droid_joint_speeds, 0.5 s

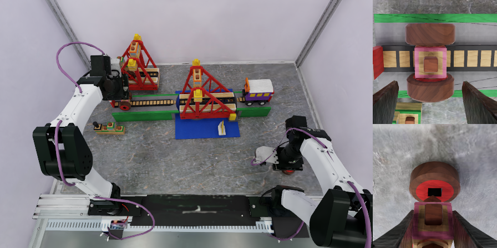R joints -8 64 37 -63 2 -97, 147 -368 59, -1 -3 -100, 100 -2 0, 31. L joints 1 96 78 -33 0 -1, 424 311 149, 62 1 -79, 2 -100 1, 55. Camera -110 4 850, 49 3 -87, 1 -100 -3

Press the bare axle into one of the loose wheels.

[-0.03, 0.13, 0.07, 0.05, -0.02, 0.43, 0.80, 0.00, 0.00, 0.00, 0.00, 0.00, 0.00, 0.36]
